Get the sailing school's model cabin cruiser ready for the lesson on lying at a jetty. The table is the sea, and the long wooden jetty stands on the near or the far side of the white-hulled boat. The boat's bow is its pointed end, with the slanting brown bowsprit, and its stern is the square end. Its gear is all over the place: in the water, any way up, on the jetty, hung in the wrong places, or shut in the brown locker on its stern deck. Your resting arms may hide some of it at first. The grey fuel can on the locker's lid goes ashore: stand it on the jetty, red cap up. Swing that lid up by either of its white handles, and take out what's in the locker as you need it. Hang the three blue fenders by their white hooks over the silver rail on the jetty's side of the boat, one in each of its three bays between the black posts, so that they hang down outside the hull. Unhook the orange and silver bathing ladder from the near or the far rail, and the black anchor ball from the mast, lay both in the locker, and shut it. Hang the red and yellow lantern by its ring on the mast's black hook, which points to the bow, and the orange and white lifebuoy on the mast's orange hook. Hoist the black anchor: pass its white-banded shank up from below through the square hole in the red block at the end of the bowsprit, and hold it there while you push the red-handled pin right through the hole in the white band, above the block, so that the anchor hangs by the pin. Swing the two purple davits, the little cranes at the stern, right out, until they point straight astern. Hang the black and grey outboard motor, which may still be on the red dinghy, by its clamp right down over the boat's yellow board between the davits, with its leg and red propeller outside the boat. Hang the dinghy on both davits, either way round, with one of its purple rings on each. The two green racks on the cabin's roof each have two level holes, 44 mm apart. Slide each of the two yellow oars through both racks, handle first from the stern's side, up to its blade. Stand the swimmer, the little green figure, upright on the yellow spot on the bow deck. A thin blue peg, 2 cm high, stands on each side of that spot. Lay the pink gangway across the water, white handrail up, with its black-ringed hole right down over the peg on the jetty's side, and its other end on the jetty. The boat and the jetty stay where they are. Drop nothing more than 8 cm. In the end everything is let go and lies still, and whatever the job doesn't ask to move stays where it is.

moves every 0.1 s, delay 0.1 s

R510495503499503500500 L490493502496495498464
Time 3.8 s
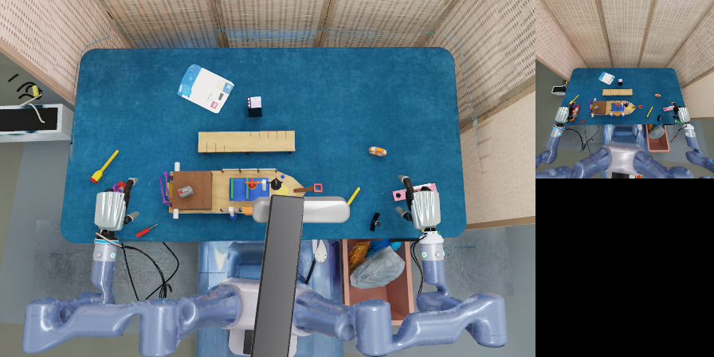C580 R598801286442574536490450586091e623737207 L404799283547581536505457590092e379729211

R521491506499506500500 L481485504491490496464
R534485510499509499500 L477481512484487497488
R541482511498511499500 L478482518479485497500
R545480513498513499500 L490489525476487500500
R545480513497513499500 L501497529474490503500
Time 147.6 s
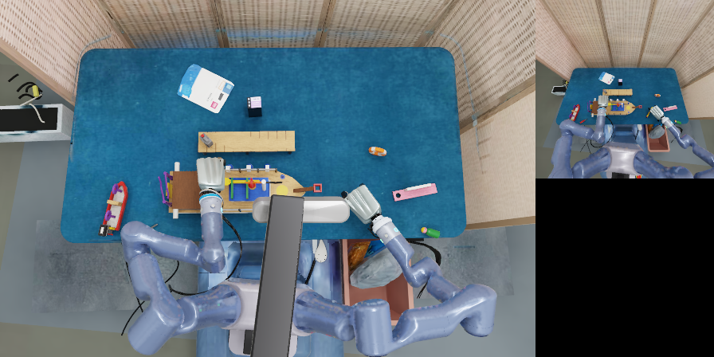C580 R573835285496600503426495567033e622748211 L461813302510600499501501600039e415770254

L498501499
L498501499
L497501499
L497501499
L498501499
L498500500
L497500500
L498501499
L498501499
L498501499
L498501499
L498501499
L498501499
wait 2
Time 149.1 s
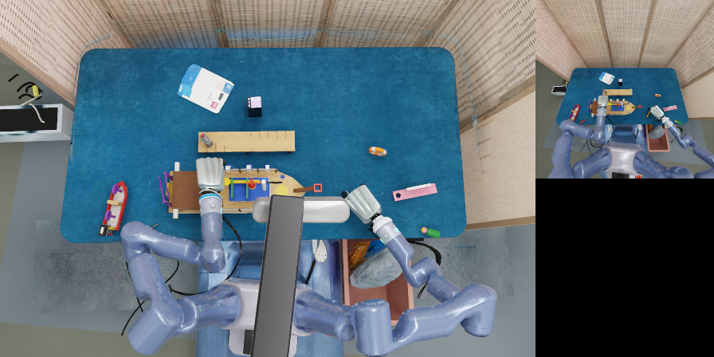C580 R573835285496600503426495568033e622748213 L461813302509600499500501600039e415770254

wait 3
R494511501496494500500
R489521502493489499500
R489523502495490497500
R491521500497493498500
R495514499498496499500
R496511500
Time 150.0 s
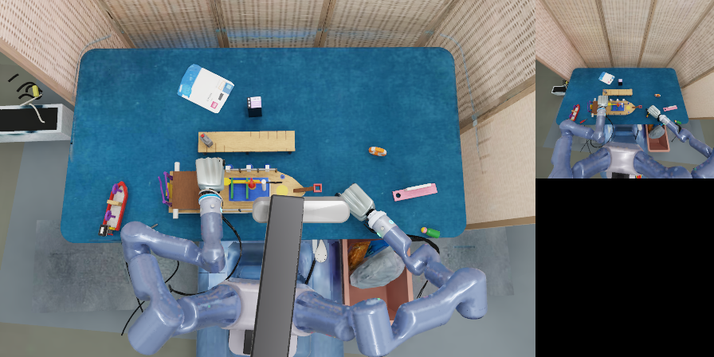C580 R570844285498600494419502559033e620750220 L461813302509600499500501600039e415770254

R497512500
R498512498
R498507499
R498506499
R498507499
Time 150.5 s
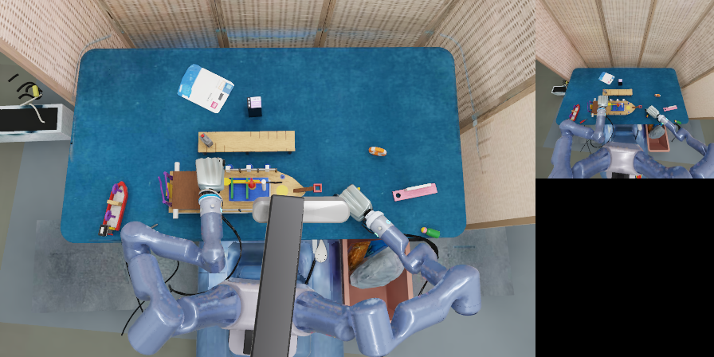C580 R569850285498600494418502558033e619755222 L461813302509600499500501600039e415770254

R499508498
R499507499
R499506499
R498506499
R498503499
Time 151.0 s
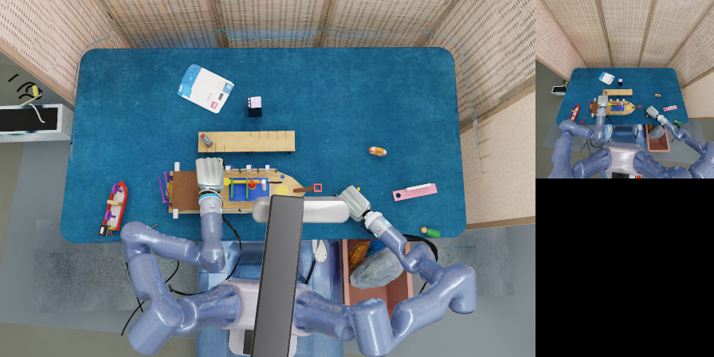C580 R569853285498600494418502558033e618757222 L461813302509600499500501600039e415770254

R498501499
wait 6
R500502499499500500491
R500503499499500500491
R501502500500499500483
R501502500500499500485
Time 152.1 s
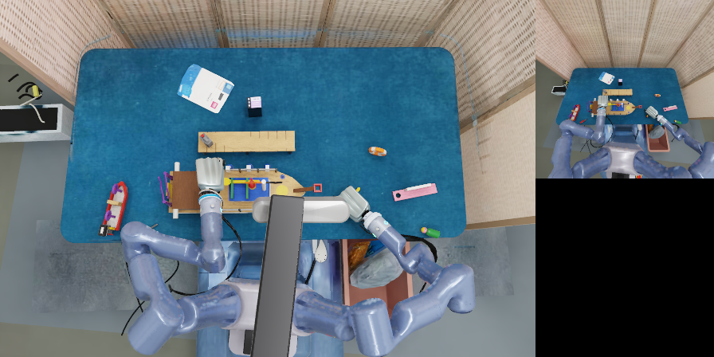C580 R569854285498600493418502558012e617758222 L461813302509600499500501600039e415770254

R500500501500500500491
R499499501500500500495
R500499501501500500495
R501499502501500500495
R501499502
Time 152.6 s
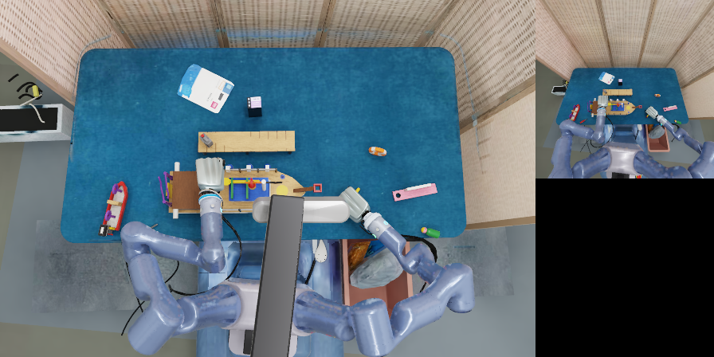C580 R568854284498600493418502557009e617759222 L461813302509600499500501600039e415770254

hold
hold
hold
R499488501 L504494506502500494491
R499476500 L508487512503500487491
R498468502500501502495 L512478520505500480494
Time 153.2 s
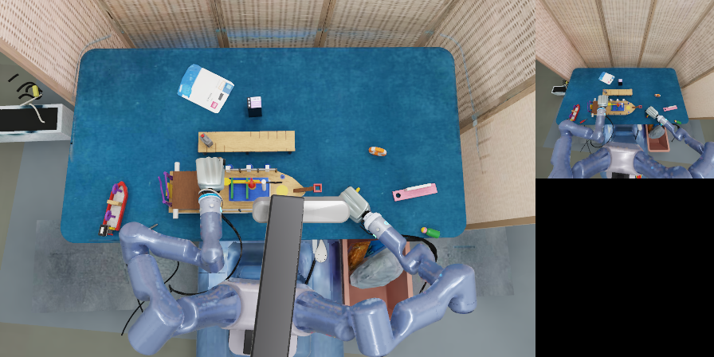C580 R568851284497600493418502557009e618756222 L462812303515599500500500600038e413769253

R497467503499502504495 L515474524507501475500
R487465508498505512495 L516472525508501473500
R479464513498507518495 L515471525508501474500
R474464515498507520495e501501494 L516470525508502474500
R474465516498507520495e501505493 L516469524508503474500
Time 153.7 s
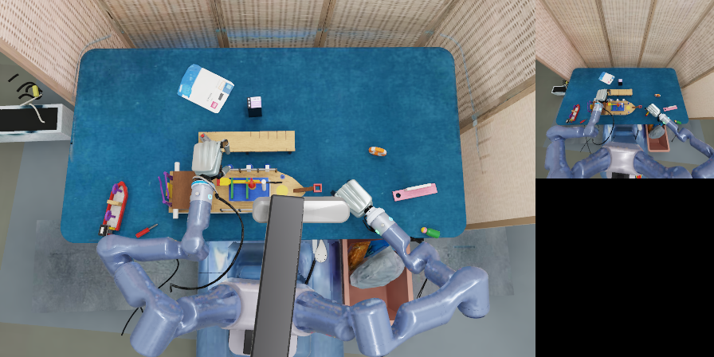C580 R559831289472596490425485564009e620748221 L472797316563577511498487599033e402768244

R474465516498508520495 L517468521508504474500
R473464516498509521495 L518467519509504474500
R472463518497509523495 L520464514509506475500
R471463519497509524495 L522462511510508476500e505513490
R470463520497510523495e495525493 L525460503510512478500e505511491
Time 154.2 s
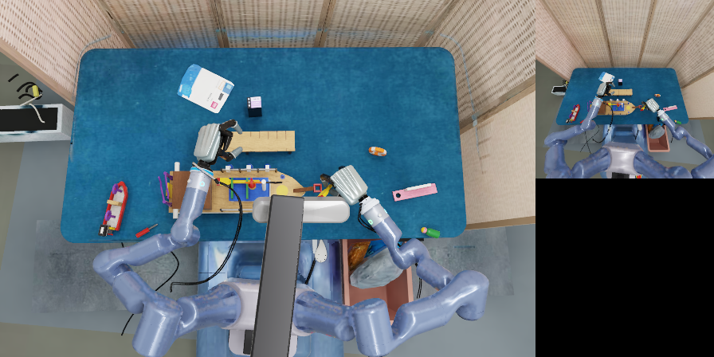C580 R544812297436577493447462575009e619754219 L482778325593534513497473596033e401774235

R469463520497510523495e493531492 L528460494510516481500
R470463520497509523495 L528462487509518485500
R469463520497509524495 L527466483507519488500
R469463520496509524495 L522475484505516492500
R468462520496508525495 L516483488504511495500
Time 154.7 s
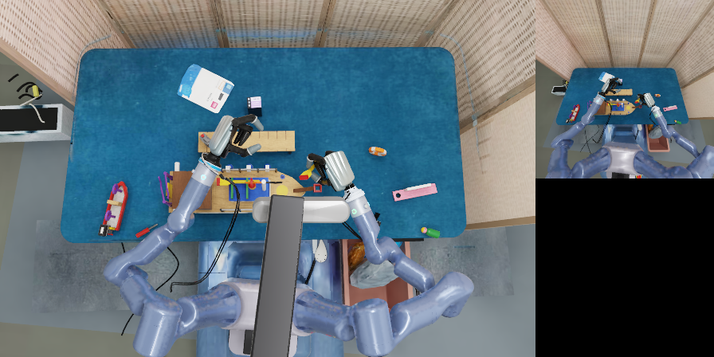C580 R528793308411545503478451584009e612770220 L496760319599508486516459590033e406780232

R469461521497508525495e469538513 L507492494502505498500
R469461521497508525495e463537517 L502498499
R469462519497508524495
R470463518497507523495
R477471513498505518495
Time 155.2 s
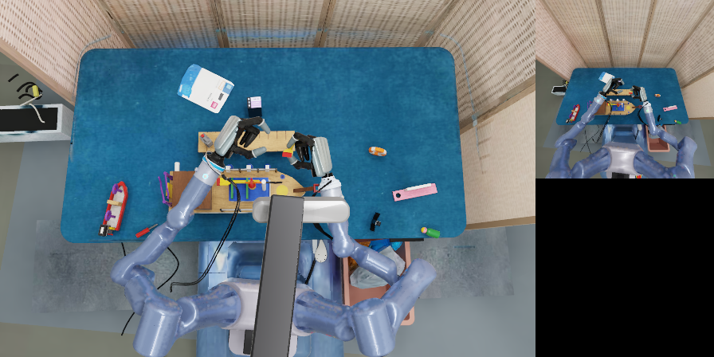C580 R512774318401504516512453588009e596785227 L498758317598506482519457588033e408782231

R485480510499504513495
R493491506499502506495e491497514
R498497502e502493511
hold
hold
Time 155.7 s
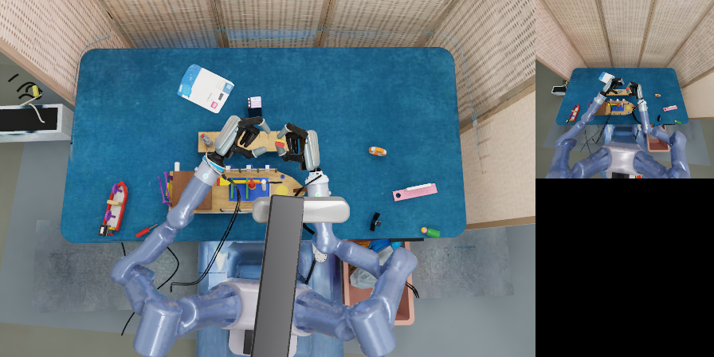C580 R508769321402494519520456588009e588788233 L498758317598506482519457588033e408782232

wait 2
L507501499
L514501498
L512501497
L510500497
L510501498
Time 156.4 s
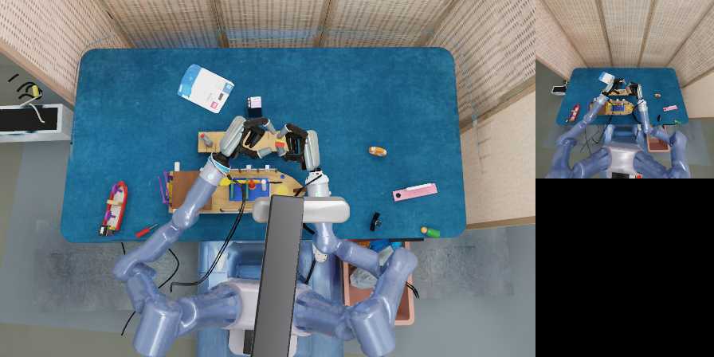C580 R508769321402494519519456588009e588788233 L502758318598506483518457588033e409782234

L512501496e499494510
L508500498500501501500e496492509
L506501499
L506500498
L508500497
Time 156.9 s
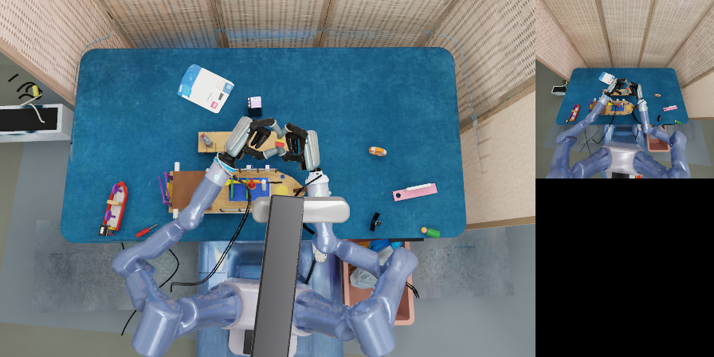C580 R508769321402494519519456588009e588788233 L505758317598507482520457588033e409780237

L509500497
L507500497e498494508
L504500498e497494506
hold
hold
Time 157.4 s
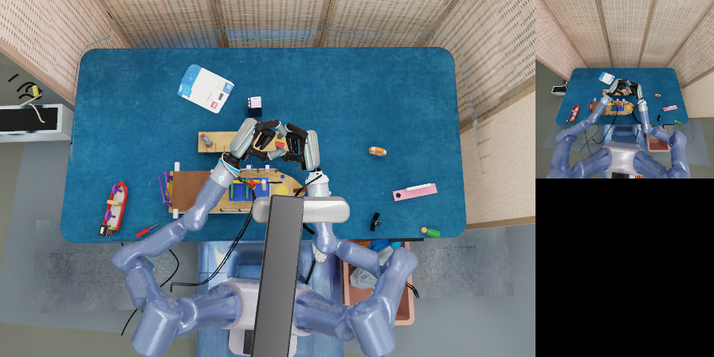C580 R508769321402494519519456588009e588788233 L508759316598507481520457588033e410779239

hold
L500500499500500500470
L500500499500500500470
L500500499500500500495
L500501499500501500495
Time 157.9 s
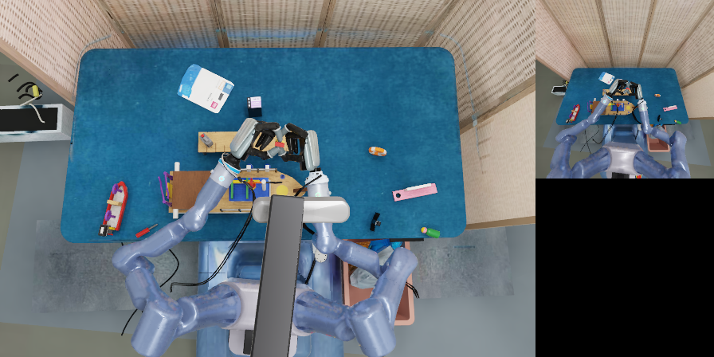C580 R508769321402494519519456588009e588788233 L508758316598507482520457588009e410779239

L500501500500501500495
L501501500
hold
hold
R500500500500500500525
R500500500500500500525
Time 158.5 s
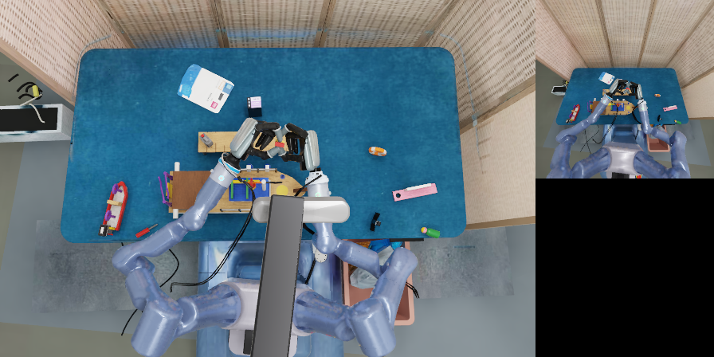C580 R508769321402494519519456588012e588788233 L508758316598507481520457588008e410779239

R500500500500500500515
hold
hold
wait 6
R511500498
R522501495
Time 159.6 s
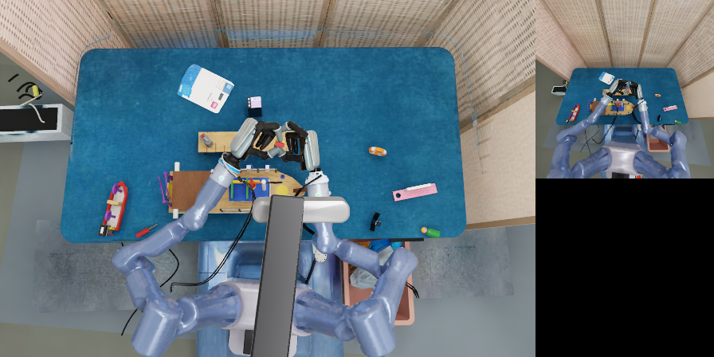C580 R509768320402494518519456588025e591786232 L508759316598507481520457588008e410779239

R532503495500500497500
R534503494500499495500e534480486
R541501497501498485500e545462487
R546501498502497475500 Le495493505
R548502502503498473500 L503501492504503505495e490487508
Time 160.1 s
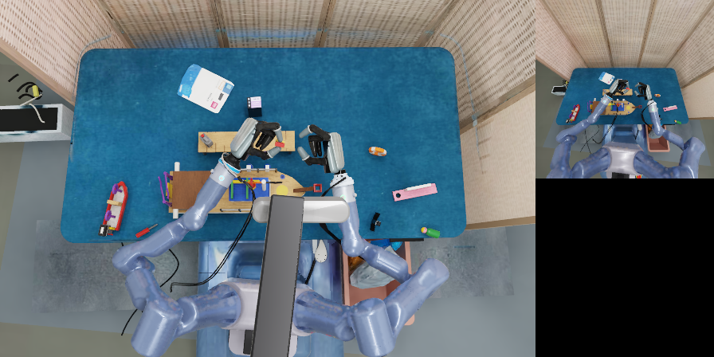C580 R529769318402514516508451587025e607773226 L509758316598506480520458588008e409778240

R545506504503498472500 L506503485508506511495
R542508509502500471500 L509503477512511516495
R541508513502502471500 L510505472515514520495
R535506516499504474500 L505506471516515521495
R531504518497507475500e500445517 L501506472516515521495
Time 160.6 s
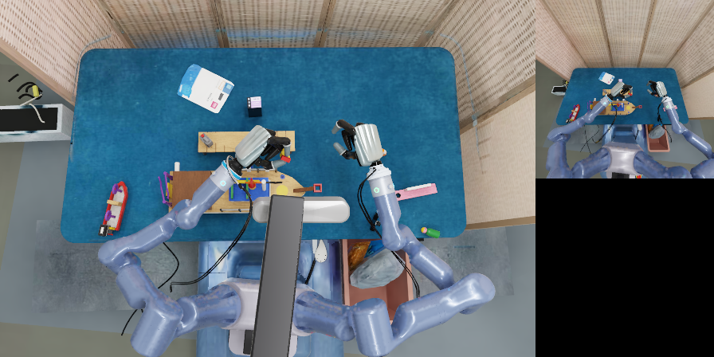C580 R551773324422560519483451586025e619748222 L513761304586539466550450571008e403771243

R522502514497507483500e495455517 L493508474517515521495
R516500511498506488500 L489508475516515521495
R507501505498503494500 L484507475513516519495
R501499502 L480509476515517520495
L475510478514517519495
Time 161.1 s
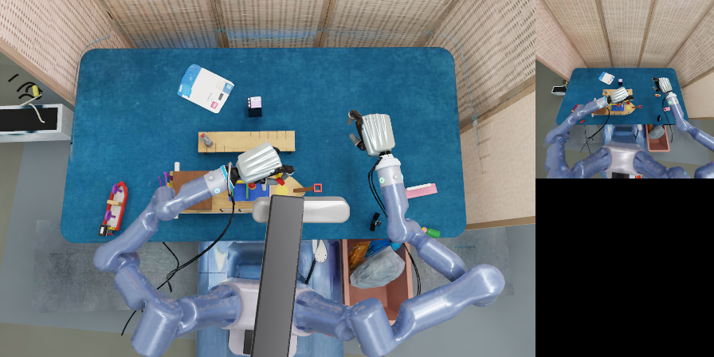C580 R558773329437574522482458589025e618733227 L507766291553577465584460537008e400768242

L471511479514517520495
L465512482513517520495
L461513484513518520495
L456515486512519519495
L453517487512519519495
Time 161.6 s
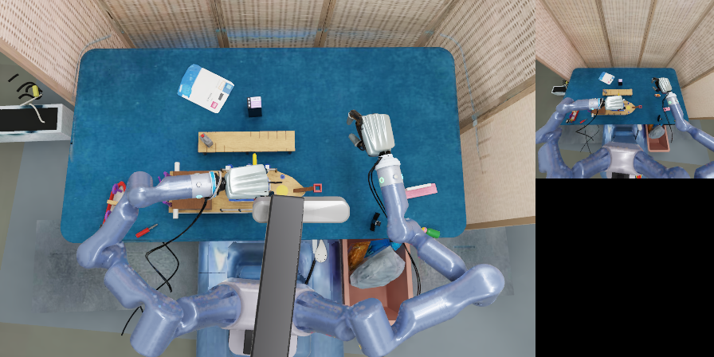C580 R558773329437574522482458589025e618733227 L491772283515596475599486503008e396758245

L451519490511519519495
L450520493511520518495
L450522496509521516495
L450524497508521516495
L452527499507523515495e501484507
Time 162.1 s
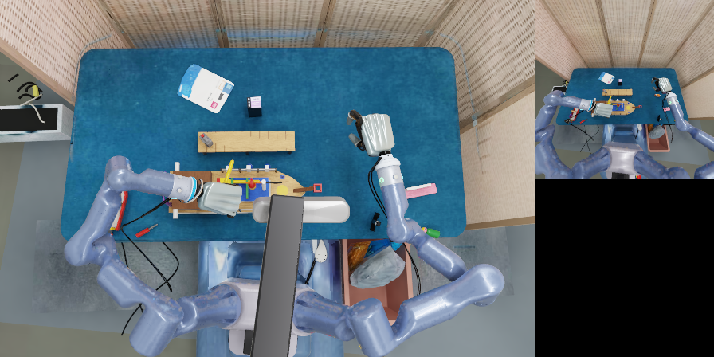C580 R558773329437574522481458589025e618733227 L463785279475597501590523464008e394747249

L453530501506524513495
L457532503505525511495
L460533505505526510495
L468534506504527508495
L474535507503528506495
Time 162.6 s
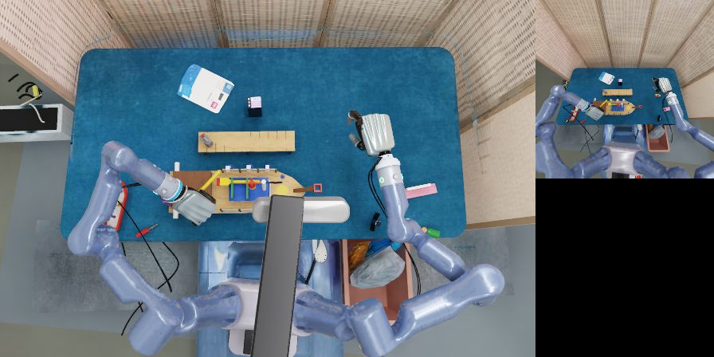C580 R558773329437574522481458589025e618733227 L442802283466589529558544431008e399744255

L482534508502527503495
L486533508502526502495e522497518
L492530508501524500495e522496517
L495526509501521499495
L499522507501518499495
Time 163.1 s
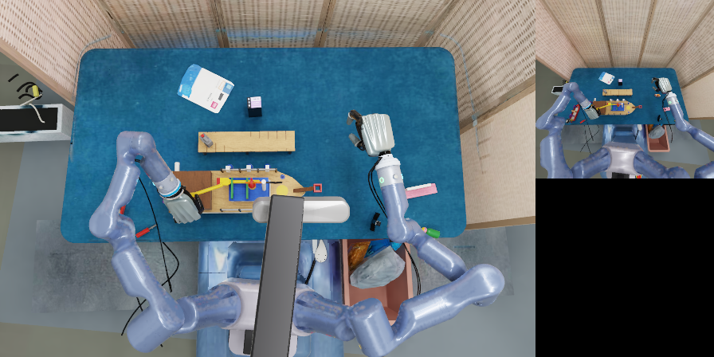C580 R558773329437574522481458589025e618733227 L436817287483587546523549416008e408745263

L501520505501516499495
L502517505501514498495
L502515505501512498495
L501509503500506499495
L500503501
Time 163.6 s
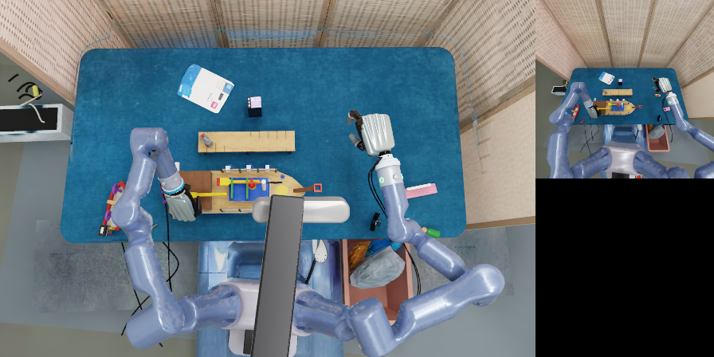C580 R558773329437574522481458589025e618733227 L436826290500587550501550413008e419747267

hold
hold
hold
L503500499501501500495
L506500499
L505500499
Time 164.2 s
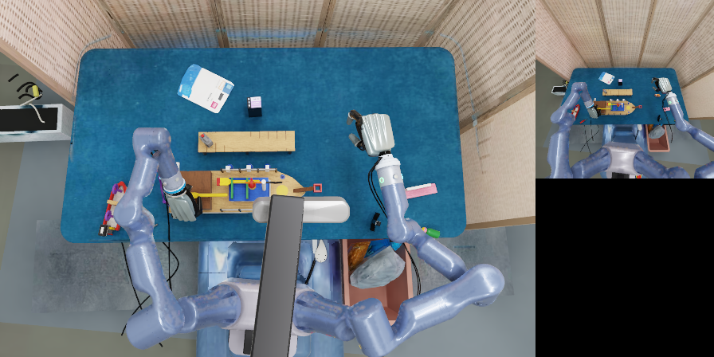C580 R558773329437574522481458589025e618733227 L437826290500586550500550414008e419748268

L504500500501500500495
L504500500
L504500500
L503500500
L503500501
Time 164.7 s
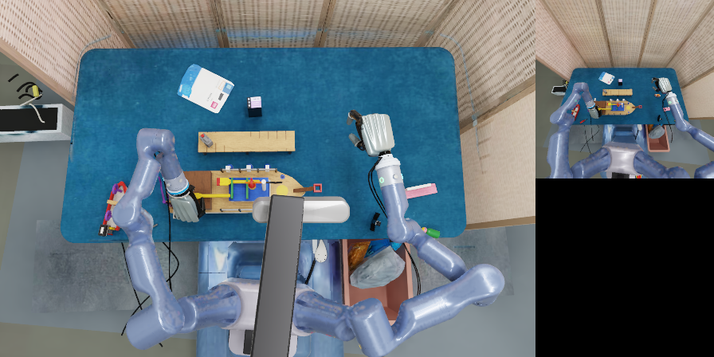C580 R558773329437574522481458589025e618733227 L439826289500586551500551414008e419748267

L503500501e498495501
L505500500e499494501
L506500501
L507500501
L508500501
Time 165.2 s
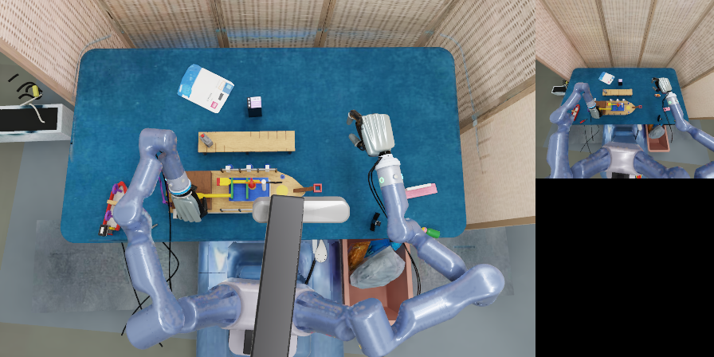C580 R558773329437574522481458589025e618733227 L441826289499586551500551414009e419747268

L507500500
L508500500
L508500501
L508500501
L508500500
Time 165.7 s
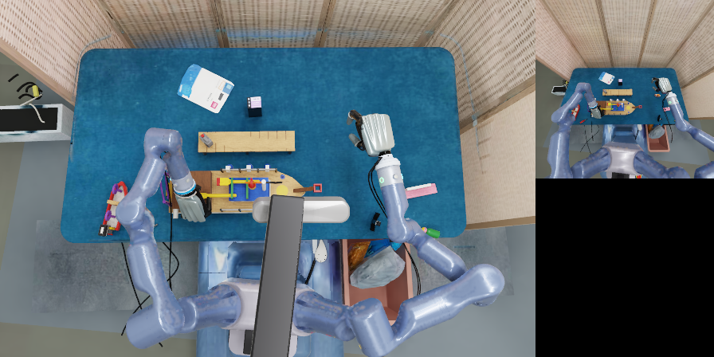C580 R558773329437574522481458589025e618733227 L444826289499586551500551414009e421747268

L508500500
L508499500
L508499500e501495501
L508500501
L507500501
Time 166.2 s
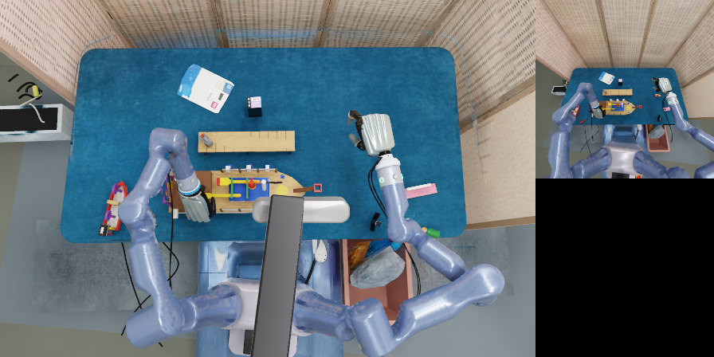C580 R558773329437574522481458589025e618733227 L448826290500586551500551414009e422746269

L507500500
L507500500
L507500500
L506500500
L505500500
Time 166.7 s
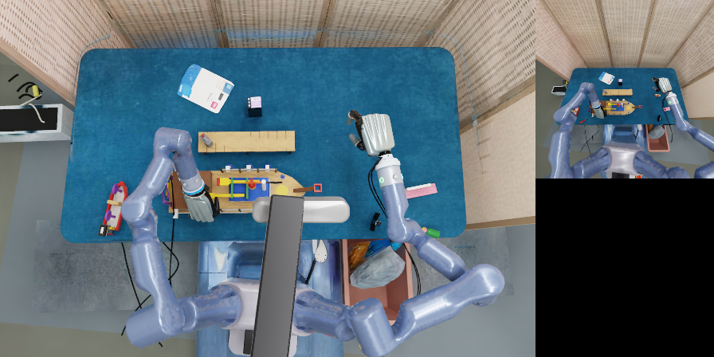C580 R558773329437574522481458589025e618733227 L450826289499586551500551414009e424746270

L504500500
L505500500
L505499500
L507499500
L508500500
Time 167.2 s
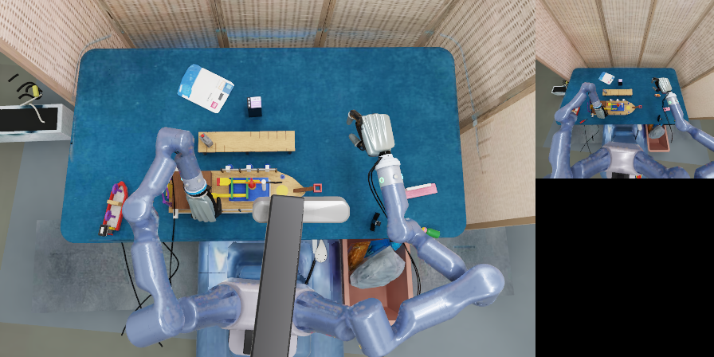C580 R558773329437574522481458589025e618733227 L452826289499586551500551414009e425746270

L507500501
L507500500
L507500500
L508500500
L508500500
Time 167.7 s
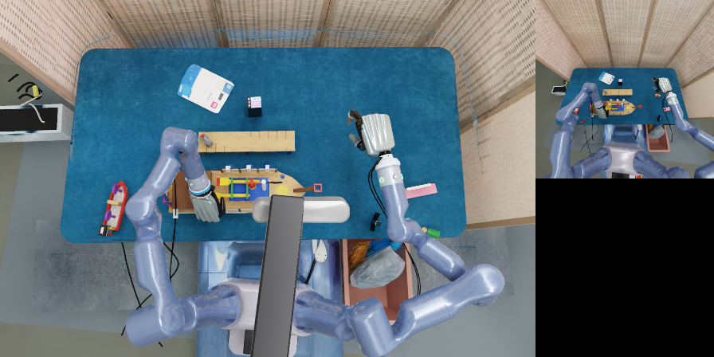C580 R558773329437574522481458589025e618733227 L455826290499586551500551414009e426746270

L508499500e502496501
L507499500e502495501
L507499500
L508500500
L508500500
